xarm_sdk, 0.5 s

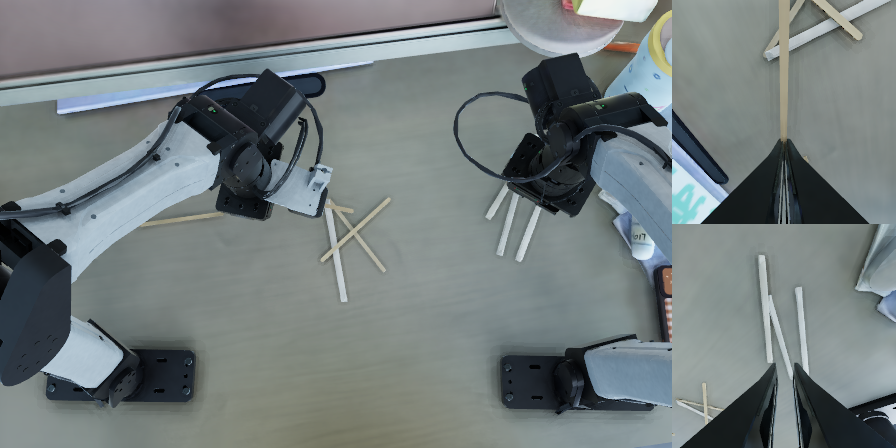R 251 -247 74, 6 -2 -100, -52 -85 -2, 19. L 252 121 57, 8 -6 -100, -97 21 -9, 4. Camera 1 -1 856, 25 2 -97, 2 -100 -2
right.set_servo_cartesian([250.9, -247.3, 74.4, -179.1, -3.3, -31.6])
right.set_gripper_position(166)
left.set_servo_cartesian([251.9, 120.8, 57.4, -174.9, -2.3, -102.2])
left.set_gripper_position(39)

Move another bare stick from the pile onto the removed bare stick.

right.set_servo_cartesian([250.9, -247.3, 74.3, -179.1, -3.3, -31.6])
right.set_gripper_position(169)
left.set_servo_cartesian([242.7, 200.6, 49.2, -177.3, -1.8, -93.8])
left.set_gripper_position(0)
